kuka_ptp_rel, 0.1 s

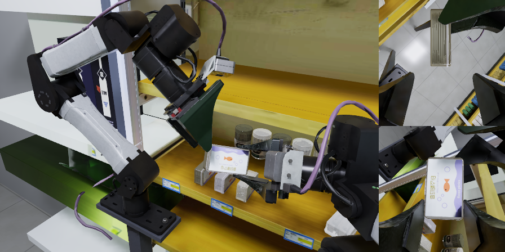R joints 39 14 12 -5 -64 -69, 56 -7 204, -23 97 -5, 44 15 88, 52. L joints -82 40 63 -70 -8 -44, 22 65 245, 23 -65 -73, -62 -67 41, 87. Camera -388 -174 499, 76 49 -43, 54 -84 0

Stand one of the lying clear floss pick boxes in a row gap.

R: PTP_REL {A1 -0.40, A2 0.03, A3 -0.24, A4 0.30, A5 -0.49, A6 -0.12}
R: GRIP(41.0)
